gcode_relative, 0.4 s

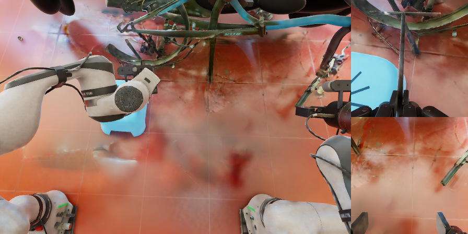R 348 -530 383, 47 0 -88, 1 -100 0, 89. L 475 64 253, 51 7 -86, 11 -99 -2, 11. Camera 85 -87 1034, 33 1 -94, 2 -100 -1

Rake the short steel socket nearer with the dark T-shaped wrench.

T2 G91 G1 X20.2 Y102.3 Z12.9 A-0.5 B2.4 C2.9 S0.4
